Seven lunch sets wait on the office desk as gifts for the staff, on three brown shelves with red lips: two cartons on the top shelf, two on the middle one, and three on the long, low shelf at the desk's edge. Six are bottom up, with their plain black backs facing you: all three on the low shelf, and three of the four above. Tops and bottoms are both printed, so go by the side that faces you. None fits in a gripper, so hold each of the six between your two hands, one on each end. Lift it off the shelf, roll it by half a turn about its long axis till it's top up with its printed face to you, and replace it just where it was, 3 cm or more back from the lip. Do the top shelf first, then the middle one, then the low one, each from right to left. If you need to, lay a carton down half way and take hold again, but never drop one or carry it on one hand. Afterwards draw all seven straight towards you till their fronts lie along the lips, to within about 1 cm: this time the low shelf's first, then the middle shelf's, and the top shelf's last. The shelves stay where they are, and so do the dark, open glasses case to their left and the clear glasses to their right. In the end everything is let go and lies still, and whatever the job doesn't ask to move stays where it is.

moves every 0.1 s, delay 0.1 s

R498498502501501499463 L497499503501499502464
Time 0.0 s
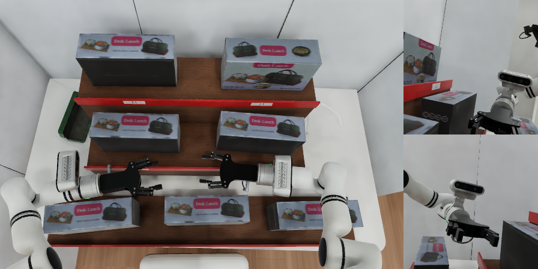C569 R506687296401509511511491599060e577654241 L478681290598505518519485403060e422655236

R497495504502501497464 L495497505503499504464
R494492507505502494476 L489495511506497507476
R491488511507503492494 L485493516508496510494
R489485514508504491500 L481491519510496513500
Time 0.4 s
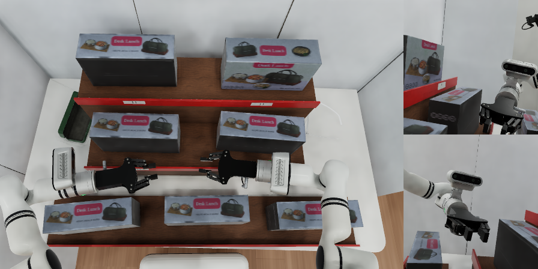C569 R505684299402515514512485598024e576656237 L475680293597511521522493403025e422656235

R490485516508505490500 L479490521511496514500
R491485517509505490500e507501494 L477489522511495514500
R491485518509504490500e511498499 L476489521510495514500e487495497
R494484520509504489500 L476489521510496515500e485493498
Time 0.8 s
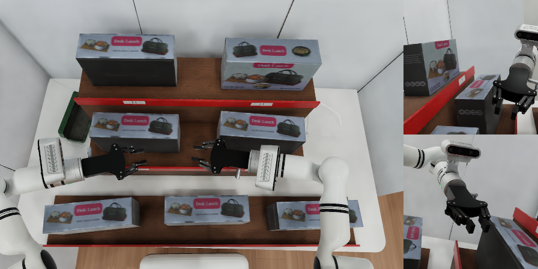C569 R501678305406527523515473595024e575658234 L467675302592525530527513405024e420655235

R494484521509504489500 L476488521510496515500
R493483520509504490500 L476488521510496514500
R494484520508504490500e511490514 L476488521510496513500
R494483520508503490500e513487517 L476487521510496513500
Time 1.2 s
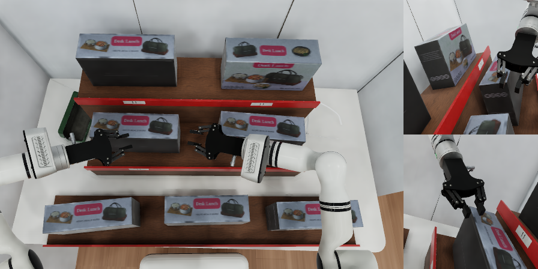C569 R498670315414539533516459590024e577655238 L457670312583539541528535410024e414651236

R497483521509504489500 L476486521510496514500
R495482521509504489500 L476485521510497514500
R494482520509503490500 L476485521510497513500
R495482520509503490500 L476485520510496513500
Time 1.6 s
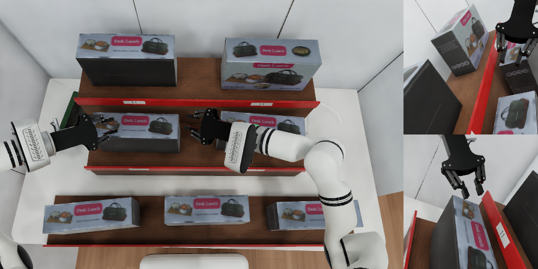C569 R497664322422547542515449585024e579651245 L449665320574546549524551417024e411648237

R495482519508503490500e500482523 L476485520510496513500
R495482519508503490500e498480523 L476484520509497513500
R497481520509503490500 L476483520509497512500
R496481518508502490500 L476483520509496512500
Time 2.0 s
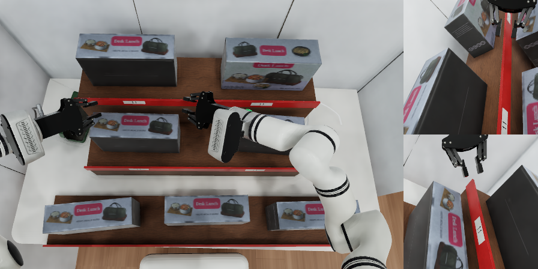C569 R495657331432553551511439578024e578644253 L439659328562550560517566426024e408645239

R496481518507503490500 L477484519509496512500
R497489511504502494500 L487489511505498508500
R497489510505501494500 L486489511505498508500
R499486516506503492500 L480486515507498511500
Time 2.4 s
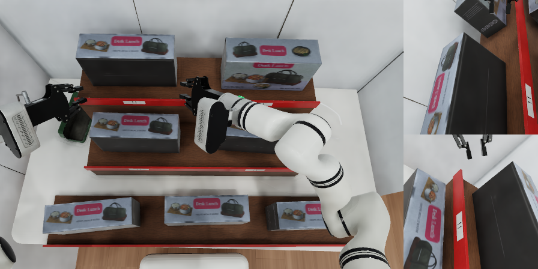C569 R494651337440556557506432573024e574637261 L432653335552552568510575435024e406642241

R496480518507503491500 L477482518508497512500
R497481517506503490500 L478482518508497512500
R498488510504501494500 L487489510505498507500
R499495503 L496496503
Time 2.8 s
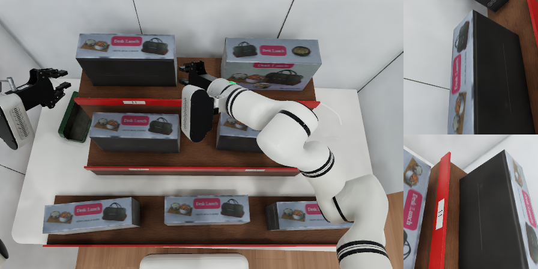C569 R493643344450558565500425567024e570629266 L423647342542551575500583444024e404639243

hold
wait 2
R500504504 L499503505
R500508507 L499505509
R499514514 L500511516
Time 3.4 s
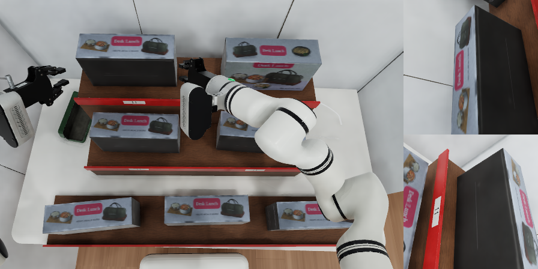C569 R494645346450558565500425567024e569629267 L423648344541551576500583444024e404638244

R498518519 L501515522
R498520521 L501517525
R497520521 L501516526
R497520521 L501517525
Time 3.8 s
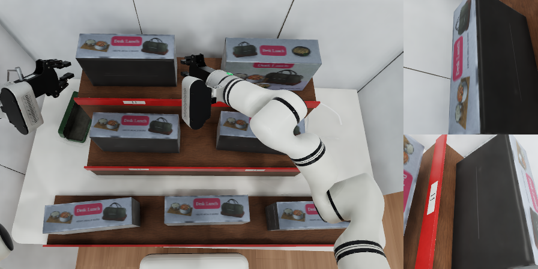C569 R494653355451558565499425567024e568629266 L422654354541551576500583444024e407637248

R497519521 L501516524
R493514516 L504512519
R490509511 L507508515
R485504505 L511504510
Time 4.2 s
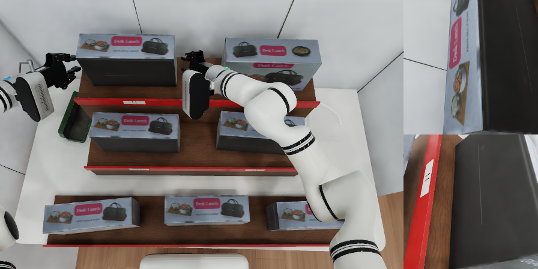C569 R494660362451558565499426567024e565629267 L423660361541551576500583444024e410634252

R484502502 L515503505
R484497498500499502500 L515500501
R487495496 L512499499500502499500
R487494495500498503500 L513499499500503498500
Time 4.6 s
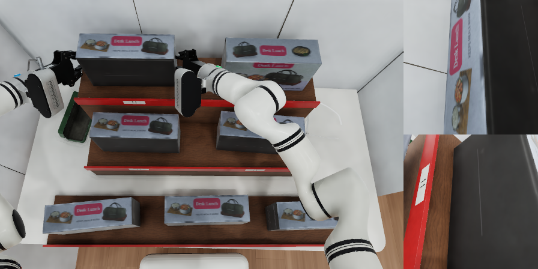C569 R490661363451558565500426567024e561628268 L427660363540551576500583444024e412635253

R485494494501497503500 L515498499500503497500
R484493493500497504500 L516498498500503497500
R482491493500497504500 L518498498500504497500
R480491492500497504500 L520498498500504497500
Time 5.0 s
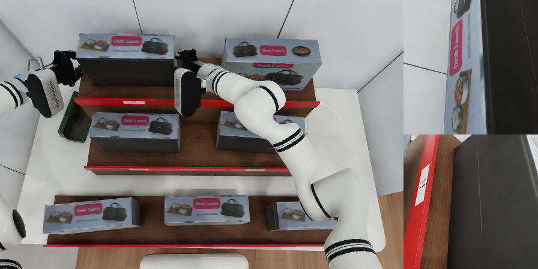C569 R490661363451558565500426567024e561628268 L427660363540551576500583444024e412635253

R478490491501496504500 L522497497500505496500
R479490491501496504500 L522497497500505497500
R479490491501497504500 L521497497500505497500
R479490491501497504500 L521497497500505497500
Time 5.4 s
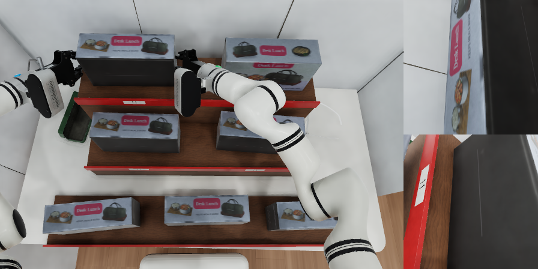C569 R490661363451558565500426567024e561628268 L427660363540551576500583445024e412635253

R479490491501496504500 L521498497500504496500
R479490491501496504500 L521497497500504496500
R479490491500496505500 L521497497500505497500
R479490491500496505500 L522497498500505497500
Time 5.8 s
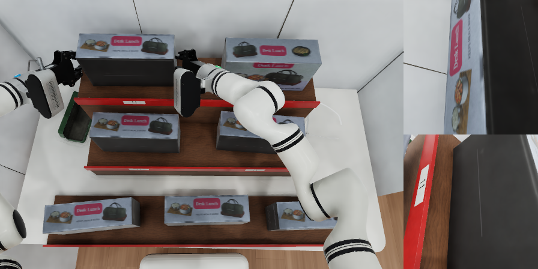C569 R490661363451558565500425567024e561628268 L427660363540551576500583445024e412635253

R479490491500497505500 L522497498500505496500
R479490491500497504500 L521497497499505496500
R479490491501496504500 L521497497499504497500
R479487491501496504500 L522495497500504497500
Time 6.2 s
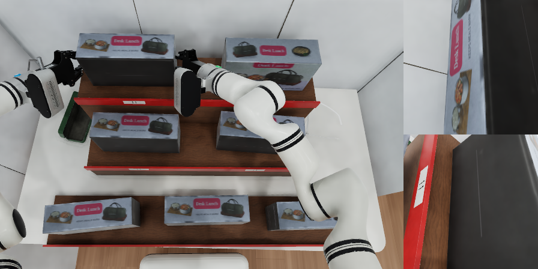C569 R490661363451558565501426567024e561628268 L427660363540551576501583444024e412635254

R478484492501496504500 L522492498501505497500
R480479490501493507500 L523487495500509494500
R483474488501490510500 L524481494500512492500
R492470482500488513500 L531474487501515489500
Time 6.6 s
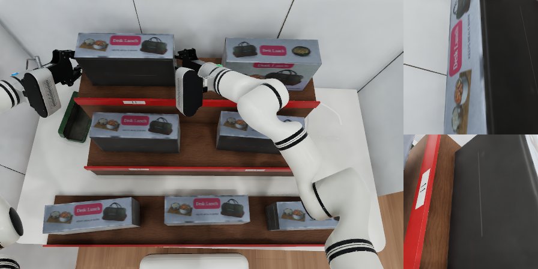C569 R490658362446557562499426567024e564628267 L427658362545550574500583444024e410632255

R498468475500487514500 L536472480501517488500
R503473471499487514500 L538475475501517488500
R504477469499488513500 L538478473501516489500
R505480467499489512500 L538481470501516490500
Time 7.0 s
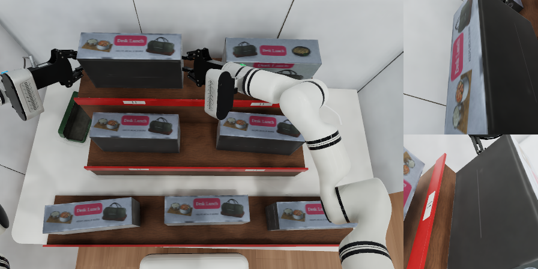C569 R497651354430548553500425567023e574631264 L434651354562543565500583444024e408627256

R506481465499488511500 L536483469501515490500
R506483464499488511500 L535486468501515490500
R506484464499489510500 L534488468501515491500
R507487464499489510500 L534489467501514491500
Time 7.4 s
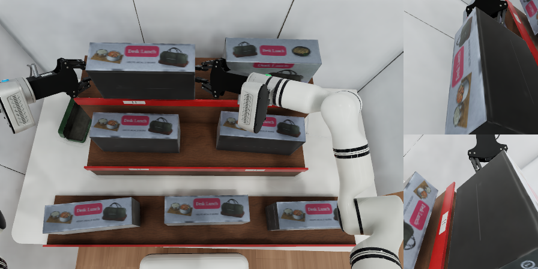C569 R504647343419539544500426567023e582636259 L442647344575537554500583444024e407627255

R508487465500489510500 L533490467501514490500
R509489464499489510500 L532492467500514490500
R509490464499489509500 L531492467500514491500
R510491465500490509500 L531493467501514491500
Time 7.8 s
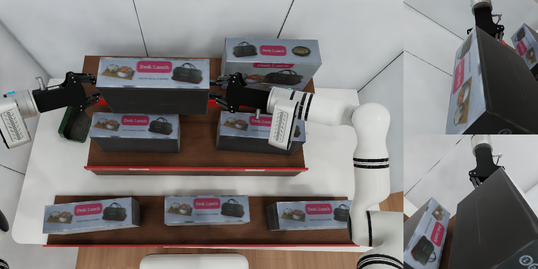C569 R511645333412531535500425566023e587639254 L449645334585530544500583444024e407629254

R510491466500490509500 L530493467501513491500
R511492466499489509500 L529494467501513491500
R511492466499489509500 L528494467501513491500
R511492466500490509500 L527495467500513491500
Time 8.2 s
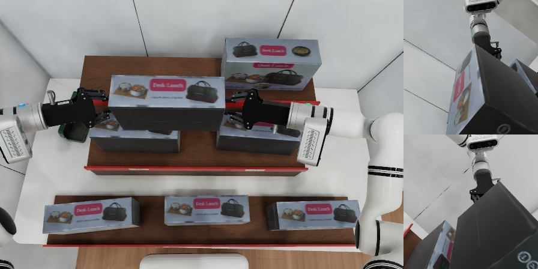C569 R519645320405521524500425567023e591641249 L459644321593520530500583444024e409633253

R512493467500490508500 L527495468501513492500
R512494468500490508500 L526496468501513492500
R512494469500491508500 L525496470501512492500
R505495479500493506500 L517497480500508494500
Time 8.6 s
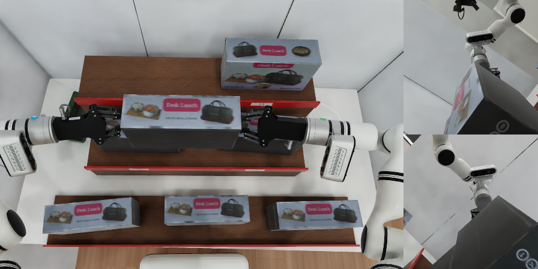C569 R526644308402511513501425567023e594641247 L466643309598511515500583444023e412636253

R504495482500494505500 L516498483500507495500
R505495481501494505500 L516498482500508495500
R506496481501494505500 L516498481501508495500e501505496
R503496487500495503500 L513497486501506496500e499504496
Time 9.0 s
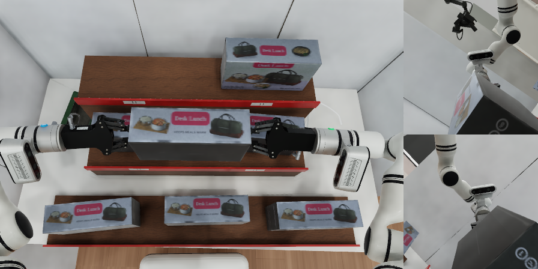C569 R529644303401506508501425567023e595641246 L470643303599506508500583444023e413638252

R500495489500496503500 L510498490500504497500
R500495490501496503500 L510498491500504497500
R500496490501496503500 L510499491500504497500
R499496492501497502500 L509498492501504498500
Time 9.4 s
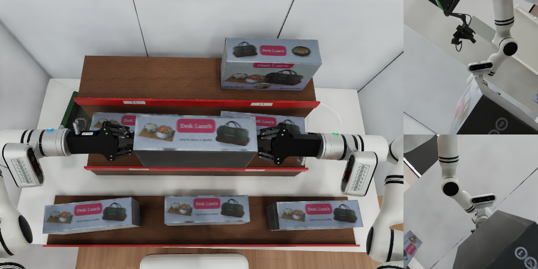C569 R531644299400503505501426567023e596640246 L472643300600503504500583444023e413639251

R499496493501497502500 L509498492501504498500
R500497492501497502500 L509498492500504497500
R500497493500497502500 L509498492500503497500e499502497
R499497494500497502500 L508498494501503498500e497501496
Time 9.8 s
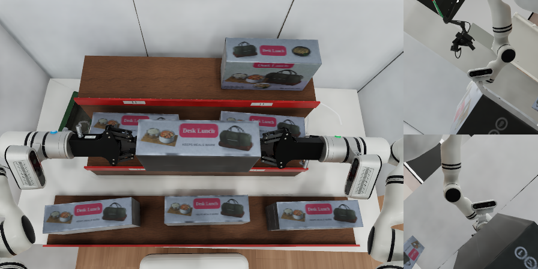C569 R533644297400501502500426567023e596640246 L474643297600501501500583444023e414640251

R496497496 L505499497
R495496498e502498500 L504499499
R495497498e502498500 L504498499
R496497498 L505498498
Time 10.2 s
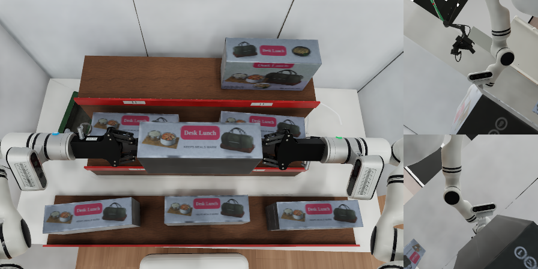C569 R533643296400501501500426567023e597639246 L474643296600500500500583444023e413640250

R496497498 L505499498
R496497498 L505499499
R496497498 L505499499
R496497498 L504499498
R495498498479499500500 L504499498478501499500
R495498498457499500500 L505499499456501498500
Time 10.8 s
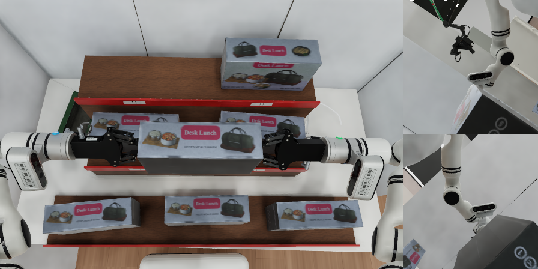C569 R533643296400500501500431573023e598639246 L474643296600500499500578438023e413640250

R496497499453499499500 L505499499453501498500
R496497499453499499500 L504499498452502498500
R495497499453499499500 L504499498452502498500
R495498499453499499500 L505498498452502498500
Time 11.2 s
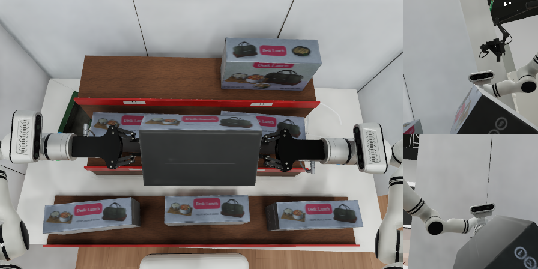C569 R533643295400500501501499600023e599638245 L474643296600500500500515401023e412640249

R496498500453498499500 L505498498453502498500
R495498499453498499500 L504498498453502498500
R495497499452499499500 L504497498452501498500e494498496
R495498499453499499500 L504497497453501498500e493499495
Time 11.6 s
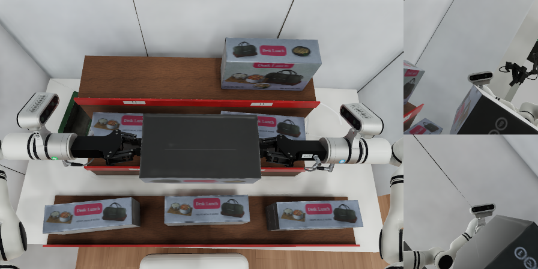C569 R533643295400500501501569573023e600637246 L474643297600500500500442418023e411640249

R495498499453498499500 L504497497453502498500
R495498500453498499500 L504497498453502498500
R495498499453499498500 L504496498453501497500
R495498499453499498500 L504496498453501497500
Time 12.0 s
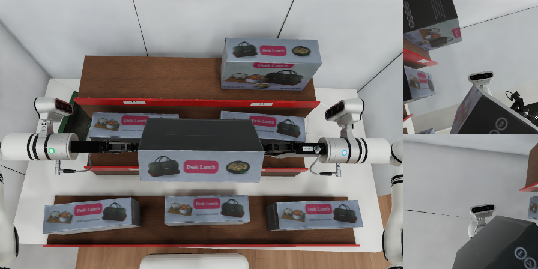C569 R533643296400500501500600505023e601636246 L474644297600501500501402481023e408639248

R496499498453498499500 L504496498453502497500
R496499498452498499500 L504496498453502498500
R490497503474502497500 L501495504475499500500
R485496509497505496500 L497494510497496501500
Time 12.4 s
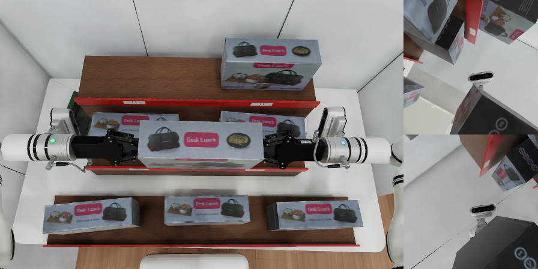C569 R533643296400501503499580440023e602635245 L474644297600501500501412548023e407638247

R481496514502507494500 L492495517502494502500
R476496517502509492500 L489496521502493504500
R474495517502510491500 L488495524501492505500
R473495516502509492500e508495493 L488495523501492505500
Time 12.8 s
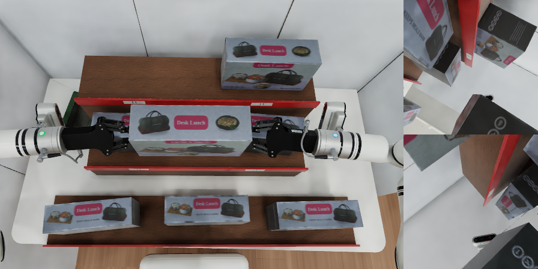C569 R528643306403513519498579439023e606636239 L468644306599508512501413549023e404635246

R471495515502508492500 L489495522502492504500
R470494514501507492500 L490495522502493504500
R469494513501506493500 L490494522501493504500
R468493514502506493500 L490494522501493504500
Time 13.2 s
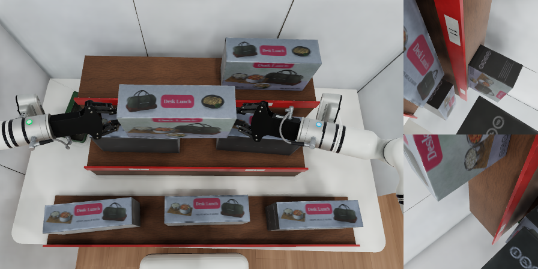C569 R520644319412527538498578438023e609631239 L460645319594517529501413550023e401632245

R467494514502505493500 L491494522502493504500
R466493514502505494500 L492493522502493504500
R466493514502505495500 L493493521502494504500
R465491514503504495500 L493493521501494503500
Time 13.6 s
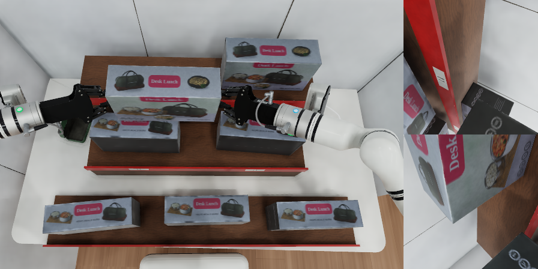C569 R513646330422537550498578438023e608624246 L452645330587525543501413549023e399629245

R463491515503504495500 L494494522501494503500
R462489515503503495500 L495495522501494503500
R460489514504502496500 L496496521501494503500
R459490515504502497500e467497526 L498495521502495503500
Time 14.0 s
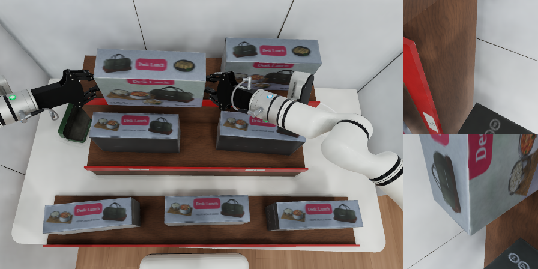C569 R507647340432544558498578438023e603616256 L445647340579531554500413550023e398627246

R457493514503501498500 L498496521501494504500
R456495512502500499500 L498497521501494503500
R455497510501500499500 L499500520502494504500
R454499509501500500500 L500503520501494503500
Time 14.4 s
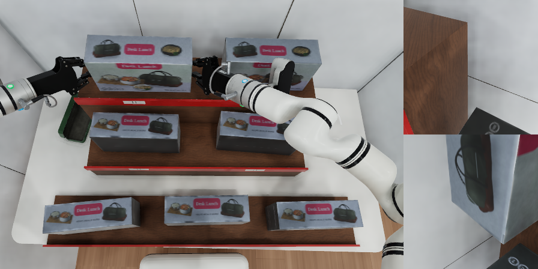C569 R498650353443550565499579439023e589615266 L436650353564538566501413549023e398626247

R455501507501499501500 L503505517501494503500
R458503503501498501500 L507506513500495502500
R461500499501497502500 L511504509500497501500
R464499494501496503500 L514504506500497501500
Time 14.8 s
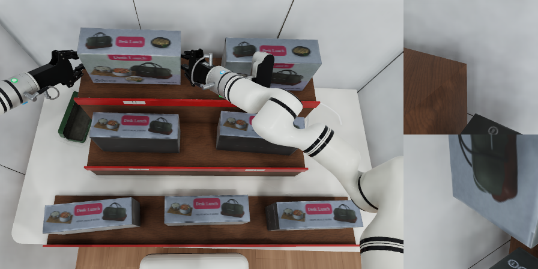C569 R493655360449552568499579439023e578616270 L430654359553542574501413549024e398627246

R467498492501496504500 L518504503501497501500
R468498491501495504500e485510500 L519504501501499500500
R468495490502495504500e486509499 L520503500500500499500
R470494489501496505500 L522500499500501498500
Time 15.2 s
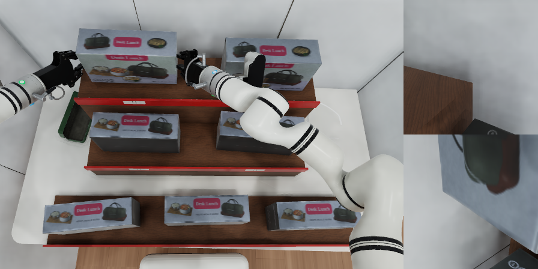C569 R490658362450553569500580439023e573618270 L427658362543545579501413549024e398630244

R473494488501495504500 L524499498501504498500
R473494487501495505500 L524499498501504497500
R473494487501494505500 L523500498500504496500
R474495487500494504500 L524501497500505496500
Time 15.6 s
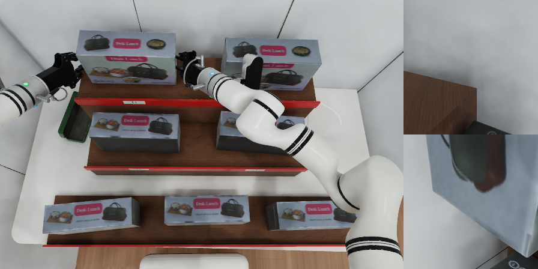C569 R490660363451552570500580440023e572619270 L427660362540545580501413549024e398631243

R475496486499495505500 L525500497500505496500
R475496486500496504500 L525497497500505496500
R475495486500496504500 L525497497500505496500
R475495485500495504500 L525497497499505496500
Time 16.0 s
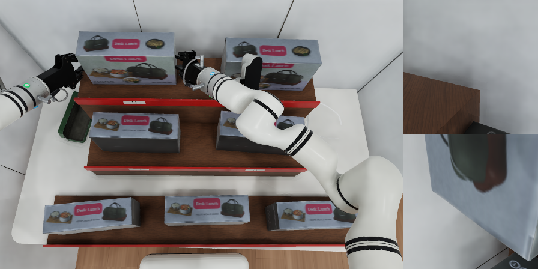C569 R490660363451552570500580440023e571619270 L427661362540545580502413549024e398631243

R476495485499495504500 L525496497499505495500
R476495485499495504500 L525496496500505496500
R476495485499495504500 L526496496500505496500
R476495485499495504500 L526496496500505496500
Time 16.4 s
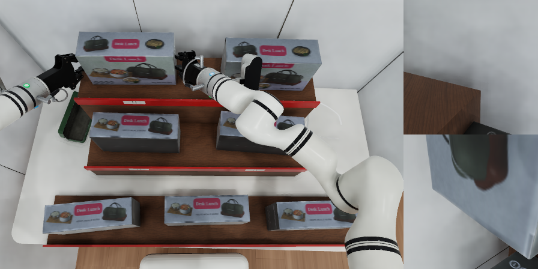C569 R489660363450552570500580441023e571619270 L427662362540545580501413549024e398631243

R476495485499495504500 L526495497500505496500
R476495485499495504500 L526495497500505496500
R489499492495498502500 L512497499496503498500
R503503498490501500500 L499498501492500499500
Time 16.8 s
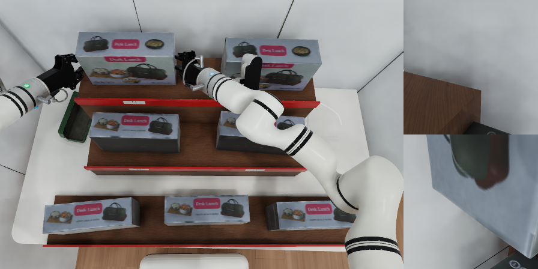C569 R489660363450552569500580440023e571619270 L427662362540546579500413550024e398631243

R503502498492501500500 L499497501494500500500
R508497497 L493495498
R515493497 L486495495
R520494490 L485498486497499500500
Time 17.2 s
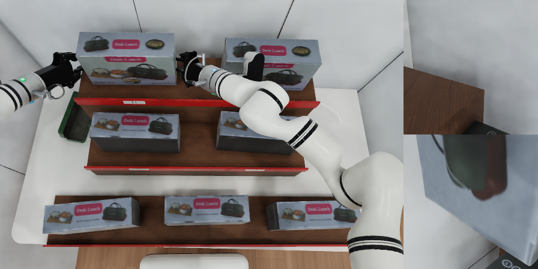C569 R492660361450558565500575433023e574616271 L424660362541551576501417555024e397626245

R520496483499499500500 L489502477495498501500
R523497479 L495505473495498502500
R527496478498500500500e530507488 L498507471494499502500
R528497478497500501500e529508487 L505506472494500501500
